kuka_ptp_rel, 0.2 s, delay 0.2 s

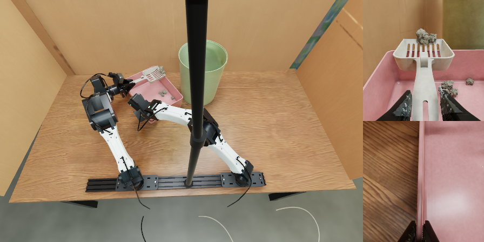R joints 59 140 121 -33 18 16, 373 240 88, 57 30 -77, 55 -83 8, 4. L joints 24 131 87 18 79 29, 529 305 153, 55 -83 -8, -84 -55 -3, 21. Camera -189 48 909, 51 -2 -86, -3 -100 0

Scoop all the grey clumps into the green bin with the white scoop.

R: GRIP(0.0)
L: PTP_REL {A1 -0.02, A2 0.08, A3 0.25, A4 -0.53, A5 0.14, A6 0.24}
L: GRIP(0.0)
